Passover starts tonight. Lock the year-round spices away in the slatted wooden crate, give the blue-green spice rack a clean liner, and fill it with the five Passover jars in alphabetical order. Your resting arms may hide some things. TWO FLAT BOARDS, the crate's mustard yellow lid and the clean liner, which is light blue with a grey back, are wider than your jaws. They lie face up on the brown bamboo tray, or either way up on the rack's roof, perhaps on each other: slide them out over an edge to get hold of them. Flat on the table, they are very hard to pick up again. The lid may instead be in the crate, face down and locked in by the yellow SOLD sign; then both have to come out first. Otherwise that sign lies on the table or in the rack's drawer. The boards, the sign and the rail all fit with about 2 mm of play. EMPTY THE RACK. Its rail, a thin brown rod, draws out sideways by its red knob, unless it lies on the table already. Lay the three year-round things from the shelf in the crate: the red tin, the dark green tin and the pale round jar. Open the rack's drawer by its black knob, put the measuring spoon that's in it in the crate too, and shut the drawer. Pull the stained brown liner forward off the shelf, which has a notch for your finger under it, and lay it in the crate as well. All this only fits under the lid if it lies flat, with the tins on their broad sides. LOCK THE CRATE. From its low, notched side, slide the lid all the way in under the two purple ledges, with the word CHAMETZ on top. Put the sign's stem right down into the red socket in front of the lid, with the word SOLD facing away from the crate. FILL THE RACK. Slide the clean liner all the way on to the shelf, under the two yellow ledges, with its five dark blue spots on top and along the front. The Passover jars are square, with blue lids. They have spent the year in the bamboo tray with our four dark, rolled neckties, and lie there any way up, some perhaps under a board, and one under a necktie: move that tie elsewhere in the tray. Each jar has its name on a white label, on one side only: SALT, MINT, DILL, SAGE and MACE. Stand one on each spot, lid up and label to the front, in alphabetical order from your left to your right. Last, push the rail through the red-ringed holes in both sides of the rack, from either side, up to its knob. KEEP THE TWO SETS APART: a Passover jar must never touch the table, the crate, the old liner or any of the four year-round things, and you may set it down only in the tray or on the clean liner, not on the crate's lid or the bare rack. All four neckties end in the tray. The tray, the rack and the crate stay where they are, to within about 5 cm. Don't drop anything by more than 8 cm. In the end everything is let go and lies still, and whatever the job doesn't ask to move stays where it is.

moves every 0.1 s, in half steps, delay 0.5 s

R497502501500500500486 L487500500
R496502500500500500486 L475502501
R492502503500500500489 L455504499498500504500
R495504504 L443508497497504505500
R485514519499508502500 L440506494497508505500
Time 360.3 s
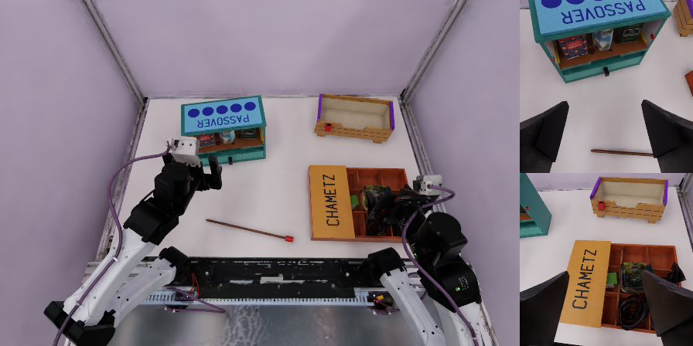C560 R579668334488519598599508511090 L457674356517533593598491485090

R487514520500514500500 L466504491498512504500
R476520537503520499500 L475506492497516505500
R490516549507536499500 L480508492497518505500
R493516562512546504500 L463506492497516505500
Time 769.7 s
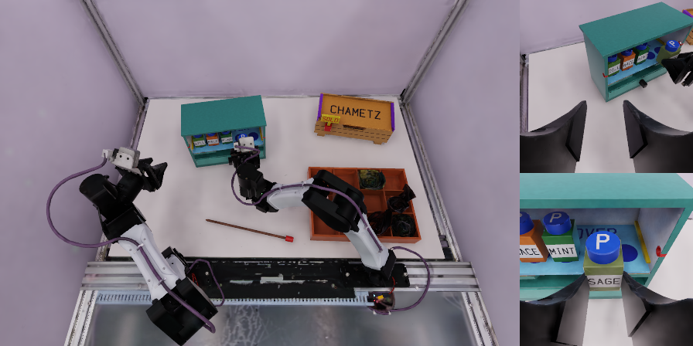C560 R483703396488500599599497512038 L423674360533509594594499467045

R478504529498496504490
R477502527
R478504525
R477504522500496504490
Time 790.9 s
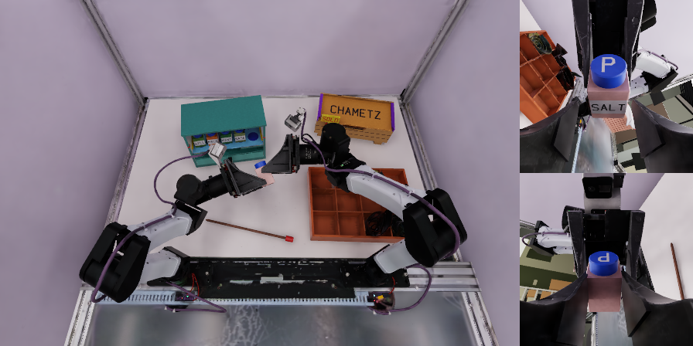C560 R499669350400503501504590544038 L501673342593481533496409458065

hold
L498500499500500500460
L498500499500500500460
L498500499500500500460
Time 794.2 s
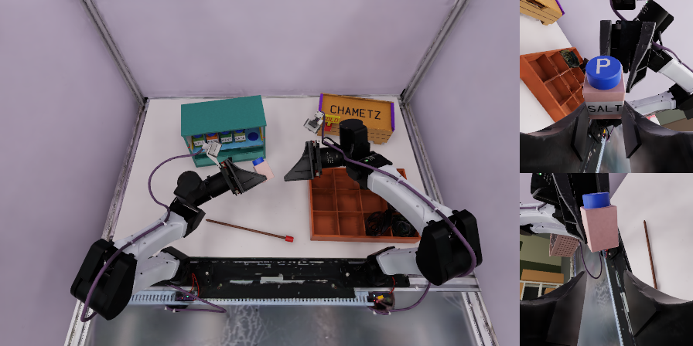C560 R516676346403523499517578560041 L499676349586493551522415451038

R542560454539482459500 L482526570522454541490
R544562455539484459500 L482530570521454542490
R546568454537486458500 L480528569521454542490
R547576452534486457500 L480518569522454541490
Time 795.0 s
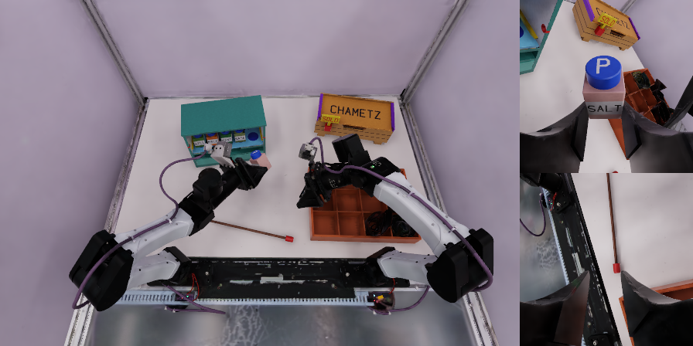C560 R525692334418557500528542586040 L497689364558514580570442459038

R551572468535490458500 L480490569531454532490
R541554481525496468500 L481490567531454532490
R531536496516502479500 L482490565529454531490
R522522505508506488500 L483492563529454531490
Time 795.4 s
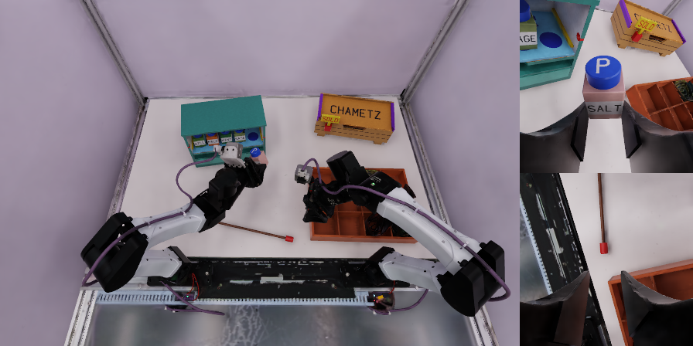C560 R530701327430571504526520594040 L495696371538518591588463471038

R516518504504504493500 L481492558526458527490
R513516497 L484488544524466519490
R509514496 L486490536517476511490
R507512495 L492488529514486503490
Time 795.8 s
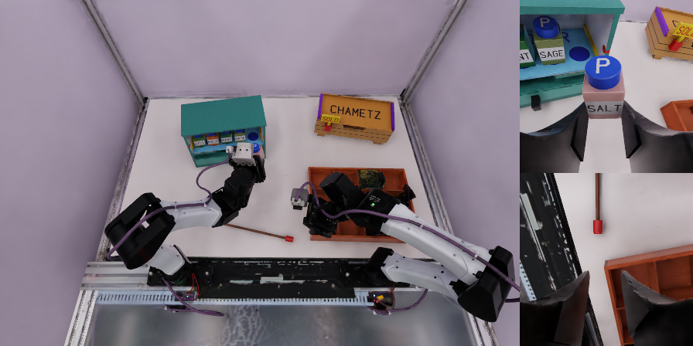C560 R534708322441580511521502598040 L493700379516514598598484486038

R504506497 L498494526510492498490
L498502526508496497490
L499508524505496498490
L498510526
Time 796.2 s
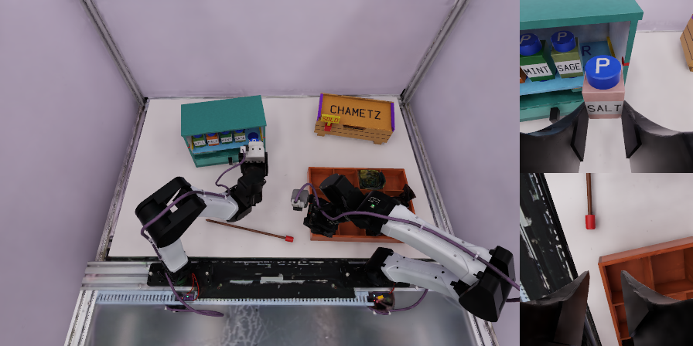C560 R536709323444581514523500597040 L491702386498506600600500502038

L496510529
L495506527
L495504522
L497500519
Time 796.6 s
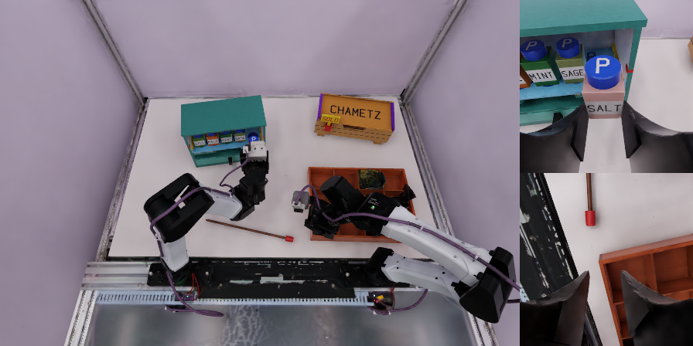C560 R537710322444582513523500597040 L492702388496503600600500504038

L499498515
L499500515
L499500515
L497502514
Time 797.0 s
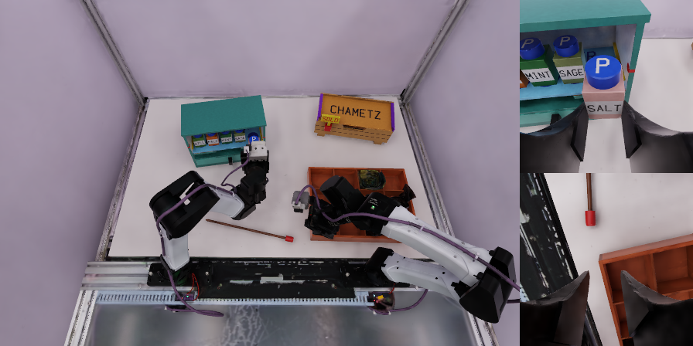C560 R537710322444582513523500597040 L491704389494502600600500506038

L498502508
L503500504
L506498501
L506498501
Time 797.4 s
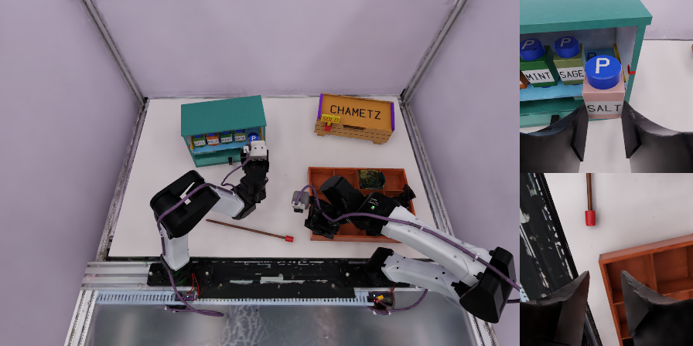C560 R537710322444582513523500597040 L491703390494502600600499506038

L504500500
hold
hold
hold
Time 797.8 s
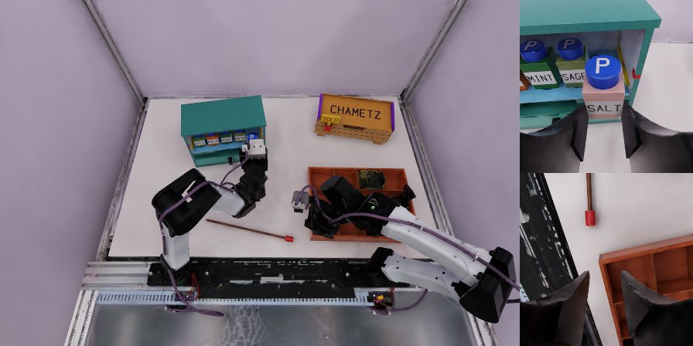C560 R537710322444582513523500597040 L490703392493501600600499507038

hold
hold
L503506508
L505512516
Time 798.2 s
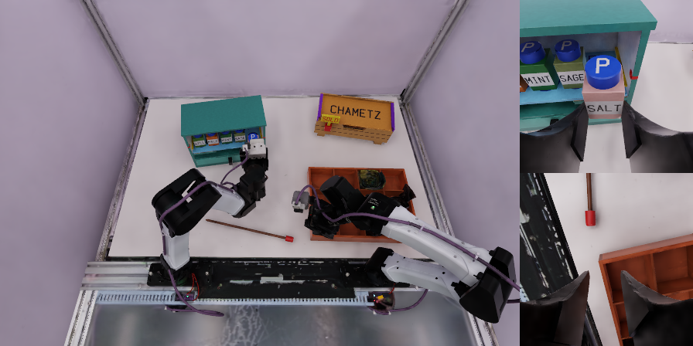C560 R537710322444582513523500597040 L491703392494501600600499506038

L505514530
L501512537
L499504529
L500500527
L501498523
L501500525
L499502520
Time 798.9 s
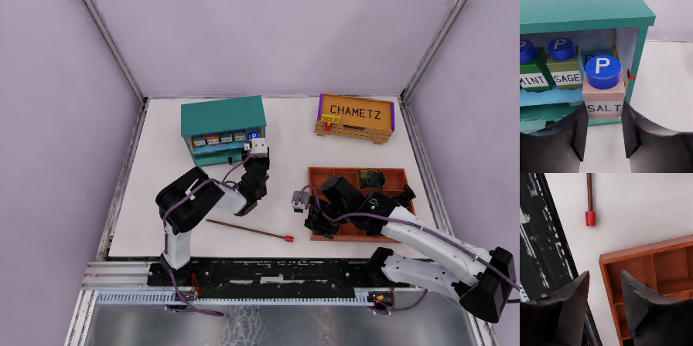C560 R536710322444582513523500597040 L492706395494502600600499506038

L498506517
L498506517499502502490
L499506520
L497506519
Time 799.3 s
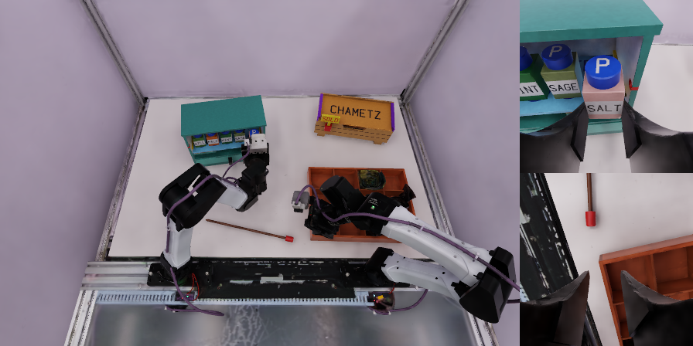C560 R536710322444582513523500597040 L492705399494501600600498506038

L498504512
L501504507
L501504503
L501504503
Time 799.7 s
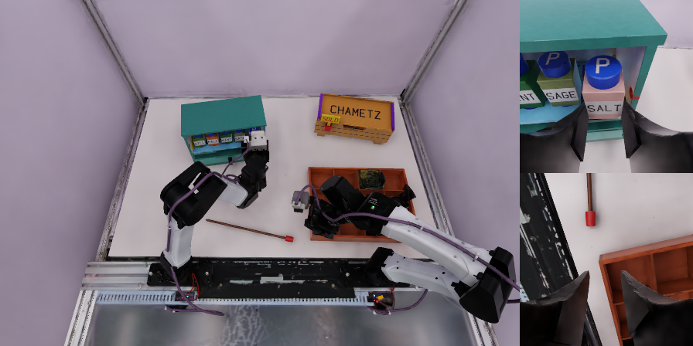C560 R536710322444582513523500597040 L491705401494500600600498506038

L499504502
L499504502
L499504502
L499504502
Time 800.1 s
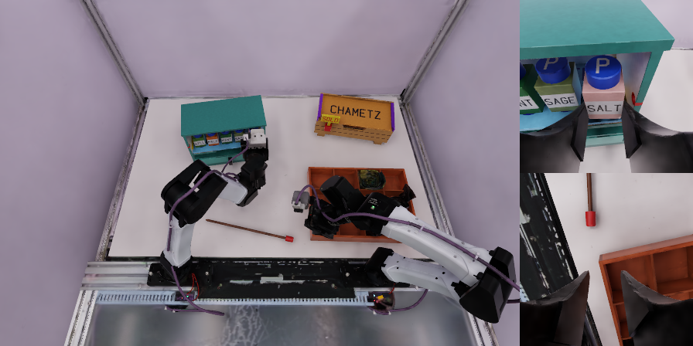C560 R536710322444582513523500597040 L491705403494500600600498506038

L497504501
hold
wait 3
L500502504
L496504512
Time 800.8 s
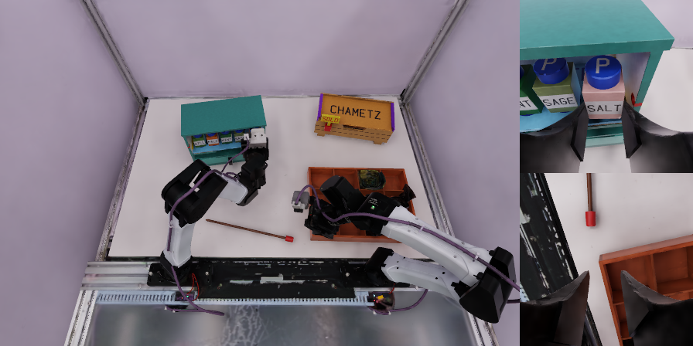C560 R536710322444582513523500597040 L491706403494501600600499506038

L496504516
L496504521
L500500513
L502498514
L500500513
L500498513
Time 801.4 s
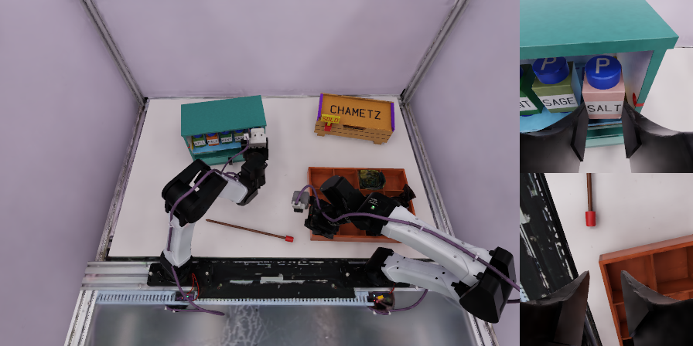C560 R536710322444582513523500597040 L491707404494501600600499506038

L500506509
L501510503
L504508502
L503508499
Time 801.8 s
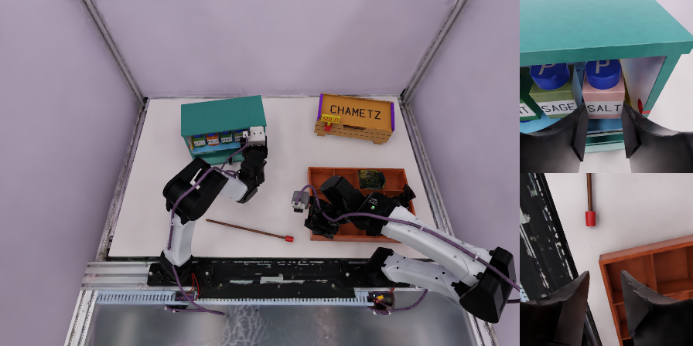C560 R536710322444582513523500597040 L490707407494501600600499506038

L503508499
L503508499
L503508499
L503508499
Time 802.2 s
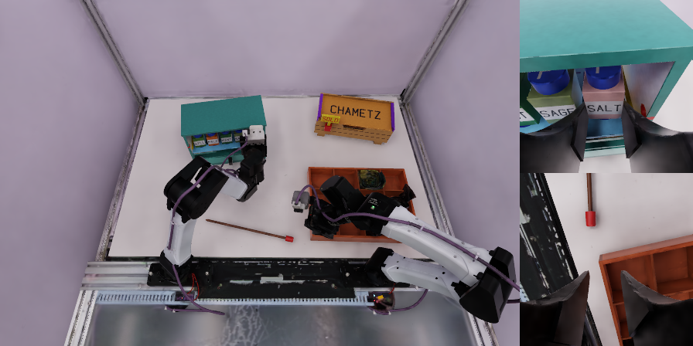C560 R536710322444582513523500597040 L490707408494501600600499506038

L503506499
L503508499
L503508499
L501506498
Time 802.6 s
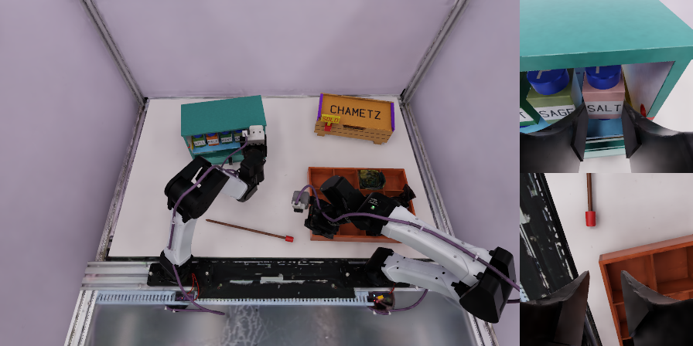C560 R536710322444582513523500597040 L490707408494500600600499506038

L501506498
L501506498
L501506498
L501506498
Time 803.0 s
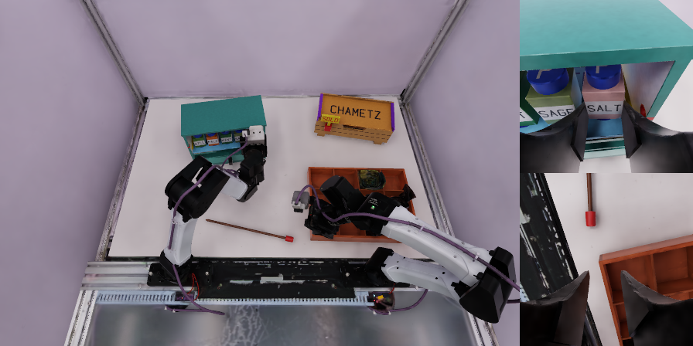C560 R536710322444582513523500597040 L490707408494500600600498506038

L501506498
L501506498
L501506498
L501506498
L501506498
L501506498
L501506498
L501506498
L501506498
L501506498
L501506498
L501506498
L501506498497500501514
L500506500497500501505
L500506500497500501505
L504500500
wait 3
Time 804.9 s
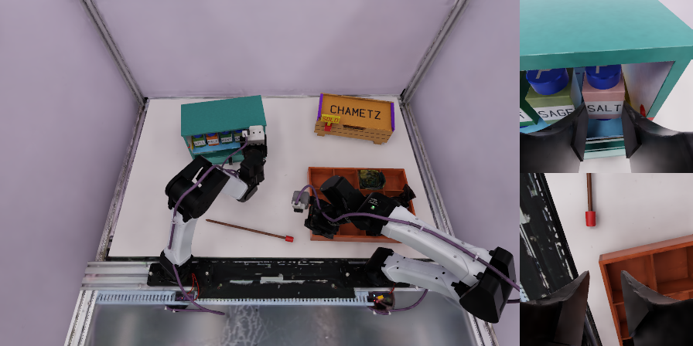C560 R536710322444582513523500597040 L489708408493501600600499507045

L505494496
L504488493
L506486485
L507484479
L507482470
L506480463
L504474437
L503470416
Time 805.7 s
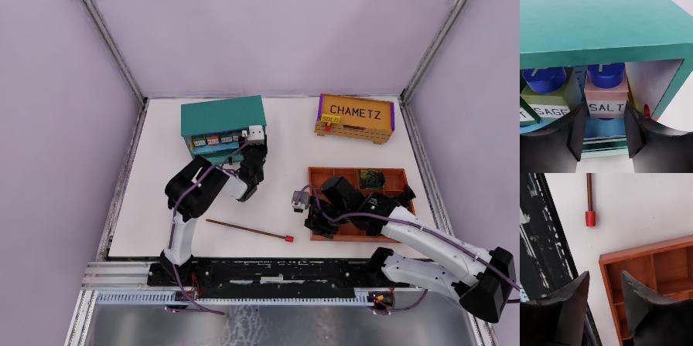C560 R536710322444582513523500597040 L489708408493501600600499507043

L491460408506504510500
L478452412510506521500
L455442434516508531500
L446420456525510535500
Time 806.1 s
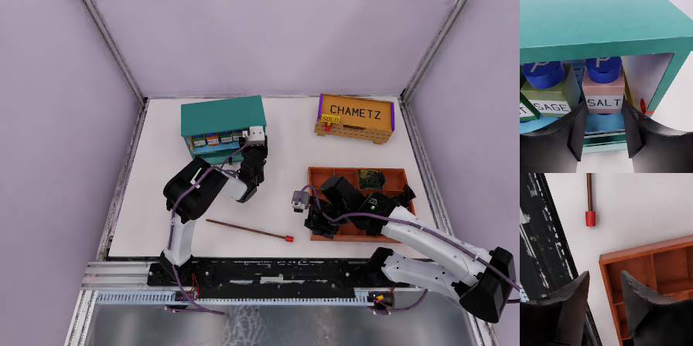C560 R536710322444582513523500597040 L490708405495503600600499505043

L449406467531516536500
L454402472533520537500
L453400473534522538500
L450400474536522539500
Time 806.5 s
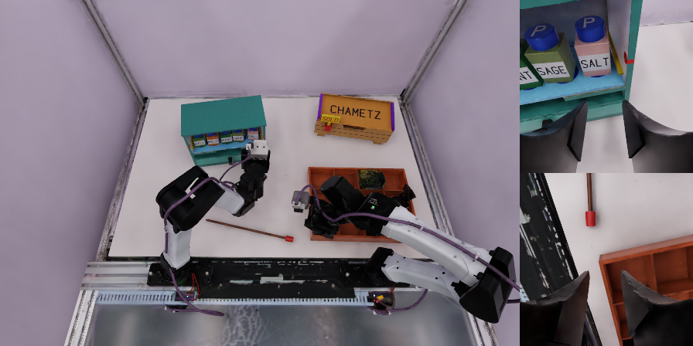C560 R536710322444582513523500597040 L490711391502508600599511497043

L453402473536522539500
L454404472535524541500
L454408472534524543500
L455414470533524544500
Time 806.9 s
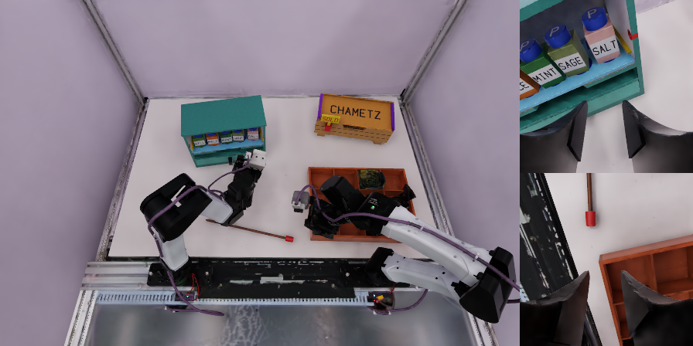C560 R536710322444582513523500597040 L485708384514507599593533485043

R486512497 L456424468532524548500
R472526497 L457434466529524549500
R460538495 L457440466527524552500
R455544495 L458444465527526552500
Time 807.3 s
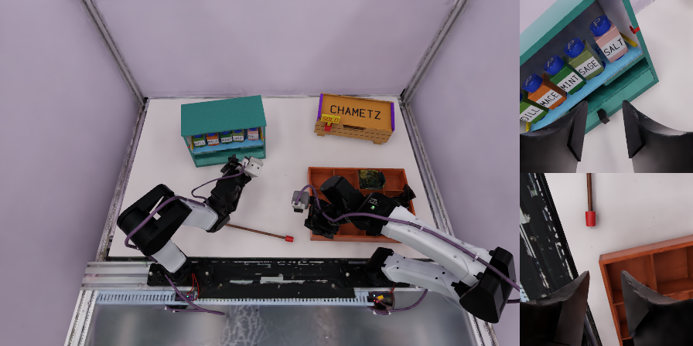C560 R536710322444582513523500597040 L479702380527504596581552475043

R453540500 L458450463526526554500
R450534506504506502500 L458460463523526555500
R447534506503508504500 L461466462522526557500
R448536505504508505500 L464470461520528558500
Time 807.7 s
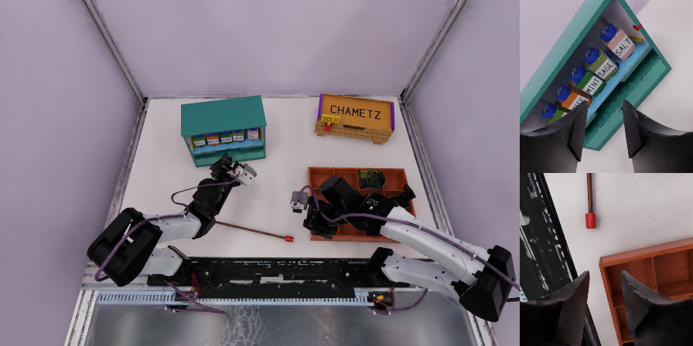C560 R534713321444582512521501598040 L472695375539504592565570470043

R449536503504508505500 L466470462520528558500
R449534503504506505500 L467462463522530557500
R459520506504506505500 L482454477523524543500
R471510508504506505500 L486450479524524540500
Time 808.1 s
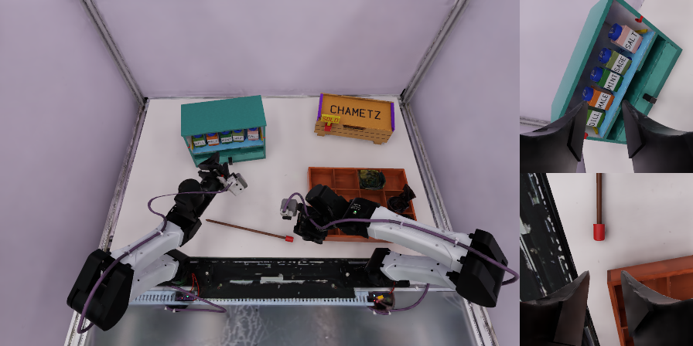C560 R528719320445583510520502598040 L466689370549507587543585469043

R485500508504506505500 L488450480524522537500
R490498506504506502500 L481446481527520534500
R496502503 L483442489529514526500
R497502501 L489442490530514525500
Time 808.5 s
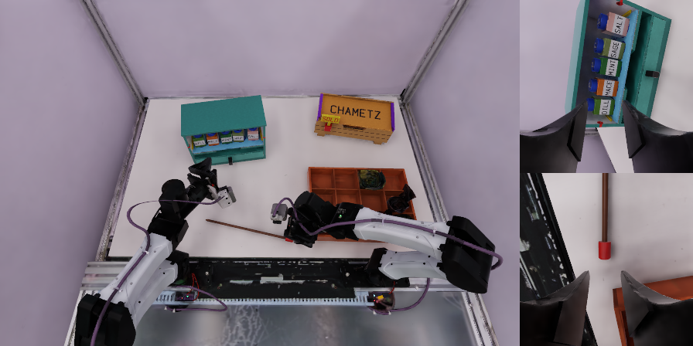C560 R522725319445583510520502598040 L459689364557518580518592466043

L492446494528512524500
L485442494528510524500
L481440497529510522500
L482440495528510524500
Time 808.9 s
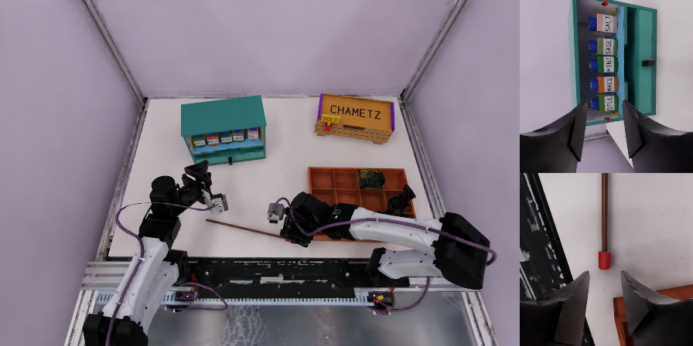C560 R520725320443582512522501598040 L457688361561526575502594466043

L484442496529510522500
L492446498528508519500
L495452502527506514500
L497454505526502511500
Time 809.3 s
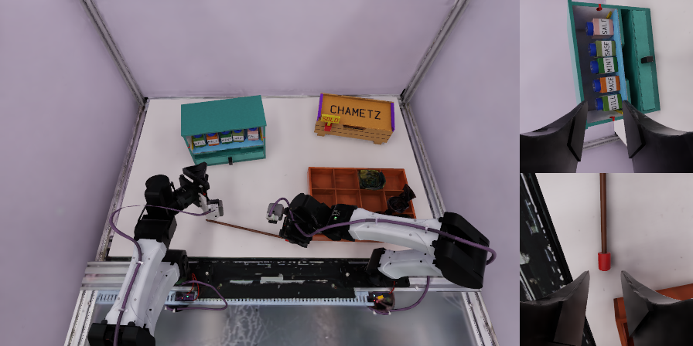C560 R520725320444582513523500597040 L456688359564530571493594466043

L495450509527500509500
L492448512528500508500
L492448512528498508500
L492450512526498507500
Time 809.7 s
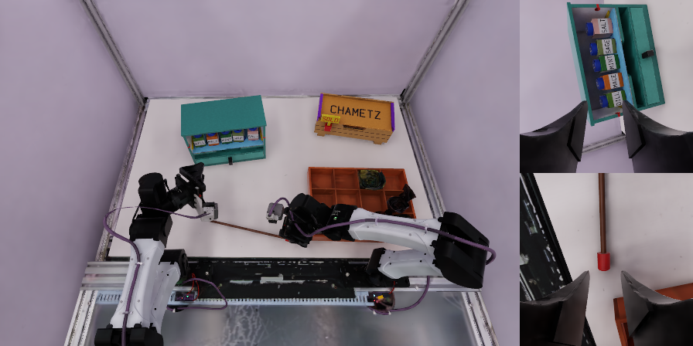C560 R520725320444582513524500597040 L455687357565533569487594468043

L494458511521498504500
L495470509514498503500
L495484509508498502500
L495498504
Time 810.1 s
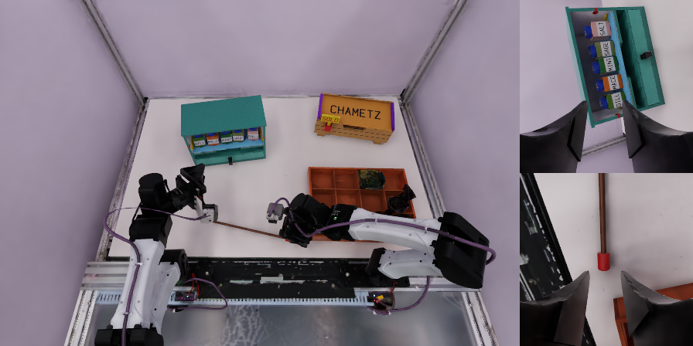C560 R520725320444582513524500597040 L455686357565532569485594471043

L495504504
L496508503
L497510501
L500508500
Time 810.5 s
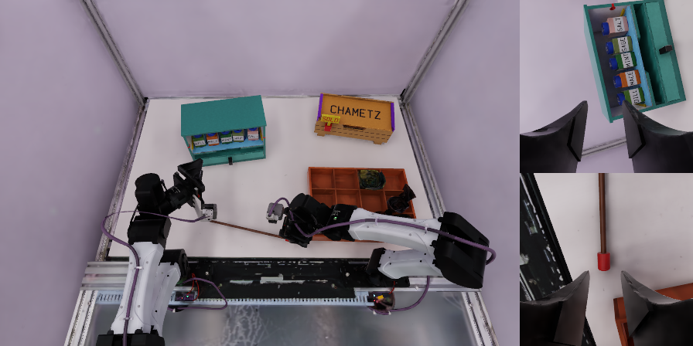C560 R520725320444582513524500597040 L455679358565526571483597481043

L498506499
L500506500
L500506500
L500506500
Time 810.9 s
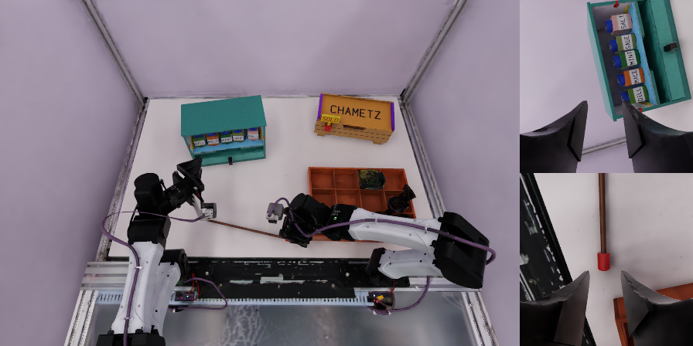C560 R520725320444582513524500597040 L454679358565525572483597482043

L500506500
L500504500
L501504498
L501504498
L501504498
L501504498
R503518499500500500494 L501504498
R505532496500500500494 L501504498
R507540495
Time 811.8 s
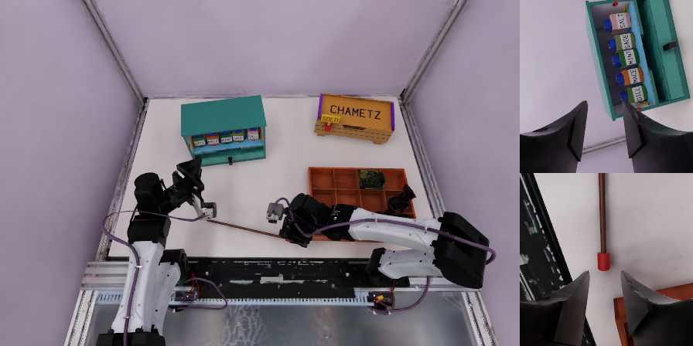C560 R520725320444582513524500597040 L454679358564526572483597481043

R504538497
R495526502
R490520506503500506500
R491516504503500506500
R491516504
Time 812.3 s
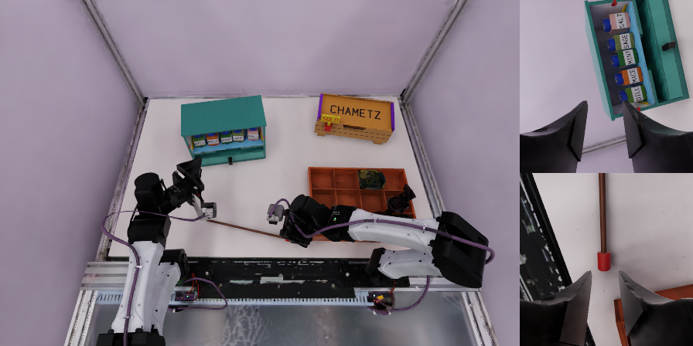C560 R522729319446583512523501597035 L454680358564526572483597481043

R490516506
R490516506
R491514504
R494506503
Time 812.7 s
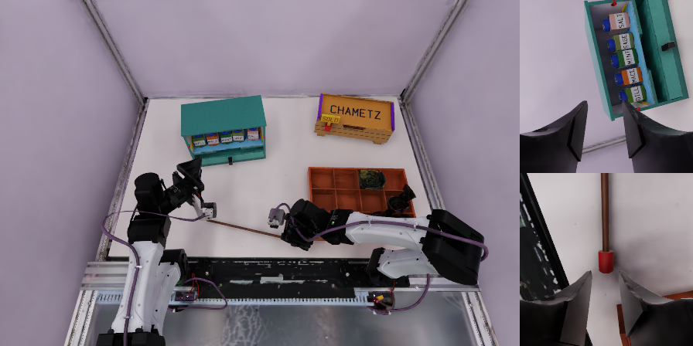C560 R522734319445583512523501597035 L454680358564526572483597481043

R496504503
R499504502
R500504500
R500504500
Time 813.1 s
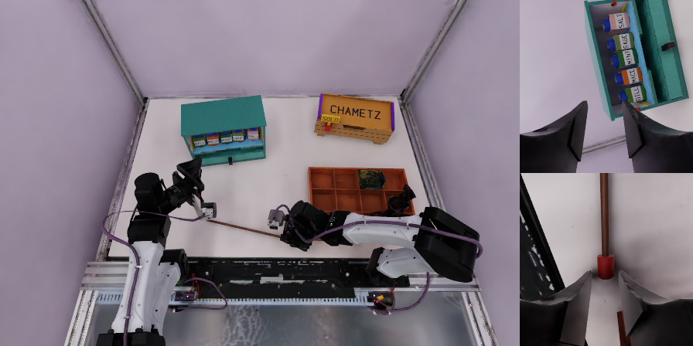C560 R521736319445582513523501597035 L454680358564526572483597481043

R503504499
R503504499
R503504499
R504504497
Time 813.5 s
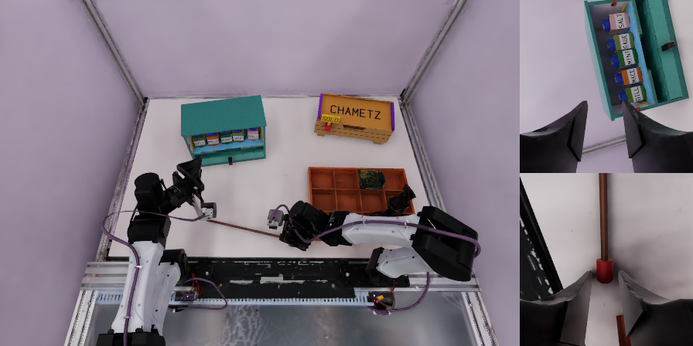C560 R520736320444582513523500597035 L454680358564526572483597481043

R503502499499500497465
R501502498499500497465
R501502498499500497478
R502502496499500497483
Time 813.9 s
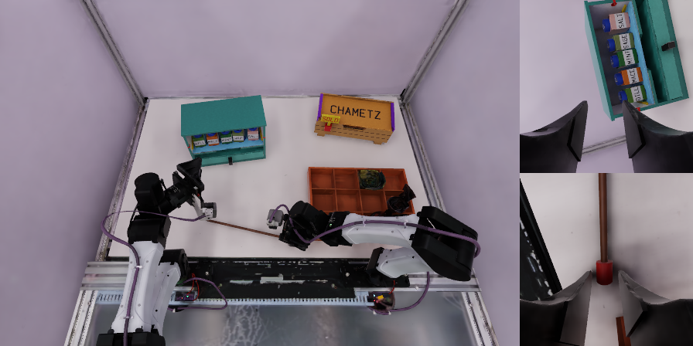C560 R520736320443581514523500597035 L454680358564526572483597481043

R502502496499500497483
R502502496499500497483
hold
hold
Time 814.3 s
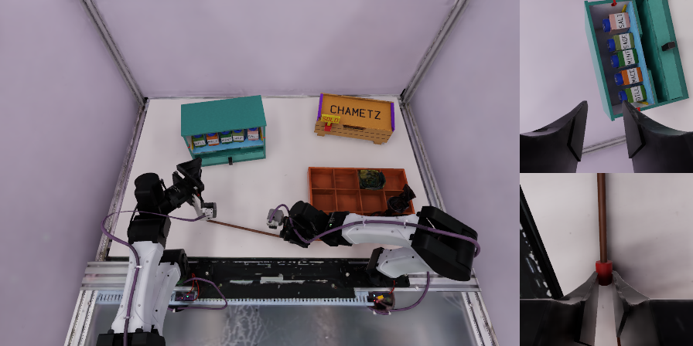C560 R520736320443581514523499597017 L454680358564526572483597481043

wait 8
R502488496
R502476496
R502454496
R503432499
R504406509
R506388519502500505490
R509400518502498505490
R527420534506494505490
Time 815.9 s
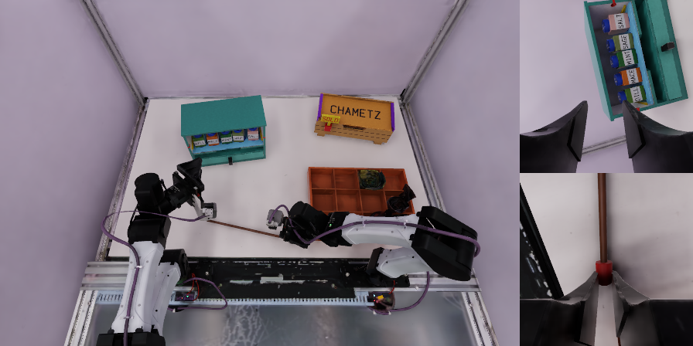C560 R520736320445582514523499597017 L454680358564526572483597480043

R543438547509490505490
R552442561512486506490
R535444550513484509490
R527438552518478514490
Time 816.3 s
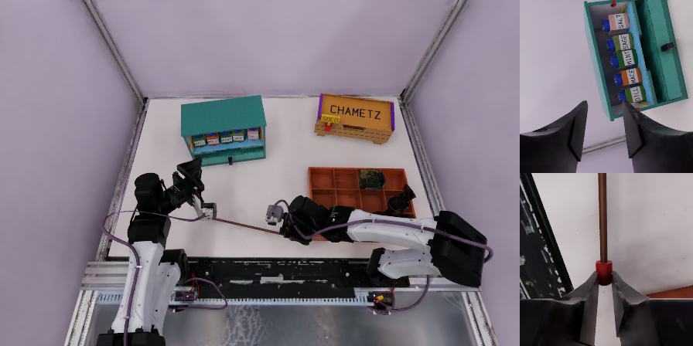C560 R520723321444581515524499597017 L454680358564526572483597480043

R528438555519476515490
R538436567523476516490
R527438557521478516490
R524438553524476515490
